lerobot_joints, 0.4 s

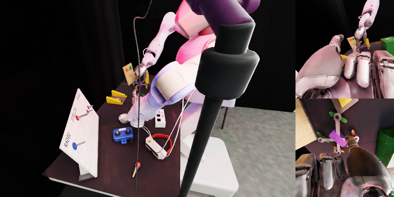R joints 127 -31 -75 99 -93 -12 -13, 464 -242 72, 16 -30 -94, -88 -47 0, 55, tips -57 -57 201, -55 -124 203, -28 -74 101, -8 -76 93, 11 -84 84. L joints 88 -44 -45 79 62 45 -24, 410 99 155, 12 -81 58, -23 -59 -77, 52, tips -53 65 197, -52 129 197, -28 79 96, -7 80 91, 13 87 82. Camera 236 816 597, 12 -82 -55, -99 -15 0
{"right_j1.pos": 126.9, "right_j2.pos": -30.7, "right_j3.pos": -74.5, "right_j4.pos": 99.0, "right_j5.pos": -93.3, "right_j6.pos": -11.8, "right_j7.pos": -12.8, "right_grip.pos": 59, "right_thumb_x.pos": -57.2, "right_thumb_y.pos": -56.9, "right_thumb_z.pos": 201.1, "right_index_x.pos": -54.9, "right_index_y.pos": -124.3, "right_index_z.pos": 202.7, "right_middle_x.pos": -28.1, "right_middle_y.pos": -74.5, "right_middle_z.pos": 100.9, "right_ring_x.pos": -8.4, "right_ring_y.pos": -76.1, "right_ring_z.pos": 92.8, "right_little_x.pos": 11.3, "right_little_y.pos": -83.9, "right_little_z.pos": 83.7, "left_j1.pos": 88.3, "left_j2.pos": -44.2, "left_j3.pos": -44.8, "left_j4.pos": 78.7, "left_j5.pos": 62.3, "left_j6.pos": 44.5, "left_j7.pos": -24.1, "left_grip.pos": 53, "left_thumb_x.pos": -52.7, "left_thumb_y.pos": 65.4, "left_thumb_z.pos": 197.3, "left_index_x.pos": -52.1, "left_index_y.pos": 128.6, "left_index_z.pos": 197.2, "left_middle_x.pos": -27.7, "left_middle_y.pos": 78.8, "left_middle_z.pos": 96.3, "left_ring_x.pos": -6.8, "left_ring_y.pos": 80.2, "left_ring_z.pos": 90.7, "left_little_x.pos": 12.5, "left_little_y.pos": 86.6, "left_little_z.pos": 82.2}

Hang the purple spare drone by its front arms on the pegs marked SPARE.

{"right_j1.pos": 125.9, "right_j2.pos": -30.3, "right_j3.pos": -74.5, "right_j4.pos": 98.2, "right_j5.pos": -93.6, "right_j6.pos": -12.0, "right_j7.pos": -13.2, "right_grip.pos": 58, "right_thumb_x.pos": -57.2, "right_thumb_y.pos": -56.9, "right_thumb_z.pos": 201.1, "right_index_x.pos": -55.0, "right_index_y.pos": -124.3, "right_index_z.pos": 202.7, "right_middle_x.pos": -28.1, "right_middle_y.pos": -74.5, "right_middle_z.pos": 100.9, "right_ring_x.pos": -8.4, "right_ring_y.pos": -76.1, "right_ring_z.pos": 92.8, "right_little_x.pos": 11.3, "right_little_y.pos": -83.9, "right_little_z.pos": 83.7, "left_j1.pos": 88.2, "left_j2.pos": -44.3, "left_j3.pos": -44.5, "left_j4.pos": 78.7, "left_j5.pos": 62.2, "left_j6.pos": 44.4, "left_j7.pos": -24.2, "left_grip.pos": 52, "left_thumb_x.pos": -52.7, "left_thumb_y.pos": 65.4, "left_thumb_z.pos": 197.3, "left_index_x.pos": -52.1, "left_index_y.pos": 128.7, "left_index_z.pos": 197.2, "left_middle_x.pos": -27.7, "left_middle_y.pos": 78.8, "left_middle_z.pos": 96.3, "left_ring_x.pos": -6.8, "left_ring_y.pos": 80.2, "left_ring_z.pos": 90.7, "left_little_x.pos": 12.5, "left_little_y.pos": 86.6, "left_little_z.pos": 82.2}
